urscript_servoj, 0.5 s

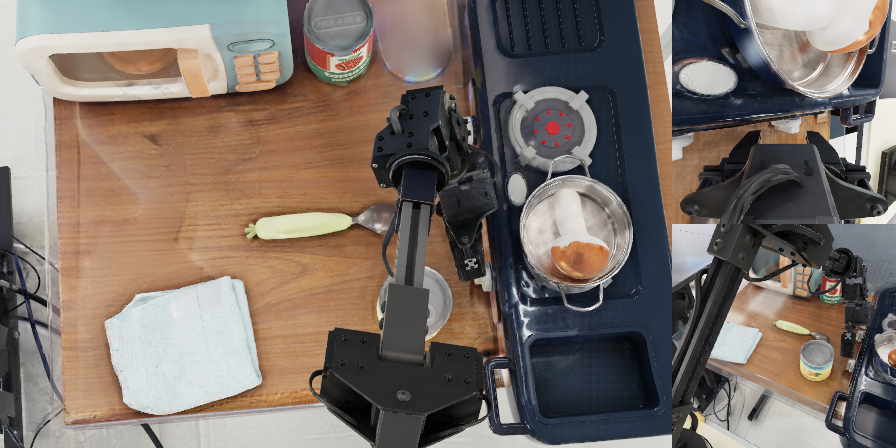R joints -12 44 -15 -23 96 75, 315 -126 42, -62 -25 -74, -76 -4 65, 37. Camera 151 2 992, 20 -1 -98, -6 -100 0
servoj([-0.2024, 0.7704, -0.2542, -0.4032, 1.6715, 1.3055])
rq_move(86)

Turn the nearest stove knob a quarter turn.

servoj([-0.2190, 0.7574, -0.1977, -0.4130, 1.6219, 1.3184])
rq_move(84)
